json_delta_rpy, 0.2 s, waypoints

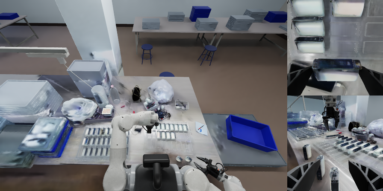R 147 -389 124, 60 78 -16, 79 -61 -3, 50. L 433 13 113, 4 6 -100, -100 3 -4, 74. Camera -46 59 1202, 64 0 -76, 1 -100 0

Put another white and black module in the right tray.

{"right": {"position": {"x": 0.3, "y": -0.1, "z": 0.0}, "rotation": {"roll": 0.4, "pitch": -0.1, "yaw": 0.0}}, "left": {"position": {"x": -21.4, "y": -63.6, "z": -23.0}, "rotation": {"roll": -3.2, "pitch": 1.8, "yaw": -0.5}, "grip": 0.76}}
